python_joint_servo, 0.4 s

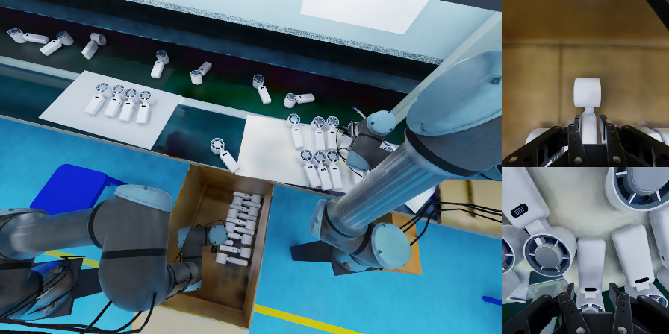R joints 58 -77 144 -187 -92 4, 462 -658 49, 40 -30 -87, 60 80 0, 60. L joints -2 -20 106 -169 -88 16, 121 9 -343, 4 12 -99, 95 -32 0, 35. Camera 19 -95 769, 41 -11 -90, -12 -99 6
right.servo_j([1.005, -1.345, 2.509, -3.256, -1.606, 0.068])
right.gripper.move(0.060)
left.servo_j([-0.042, -0.351, 1.847, -2.944, -1.538, 0.280])
left.gripper.move(0.035)

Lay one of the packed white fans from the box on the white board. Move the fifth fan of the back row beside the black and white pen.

right.servo_j([1.006, -1.270, 2.503, -3.325, -1.611, 0.077])
right.gripper.move(0.019)
left.servo_j([-0.042, -0.314, 1.823, -2.957, -1.538, 0.280])
left.gripper.move(0.000)
